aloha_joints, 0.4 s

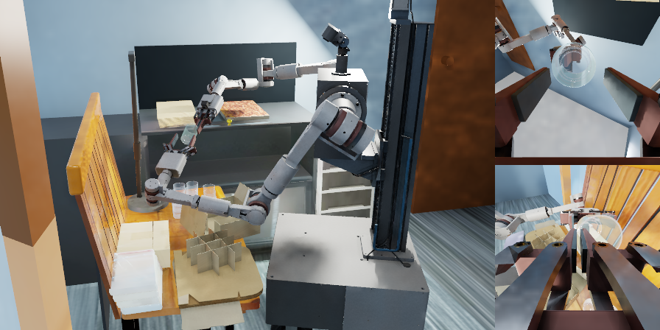R joints -14 56 14 -93 112 40 -37, 528 5 383, 15 89 -43, 99 -16 1, 4. L joints -121 -98 87 -69 -107 92 -102, 562 62 367, -12 -90 42, 99 -13 0, 63. Camera 80 1769 897, 13 -93 -34, -99 -14 0
[-2.103, -1.719, 1.525, -1.209, -1.871, 1.614, -1.775, 0.81, -0.236, 0.981, 0.250, -1.630, 1.962, 0.695, -0.654, 0.05]

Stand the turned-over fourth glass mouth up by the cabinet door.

[-2.111, -1.686, 1.540, -1.218, -1.910, 1.604, -1.801, 0.81, -0.236, 0.947, 0.265, -1.654, 1.981, 0.704, -0.668, 0.00]
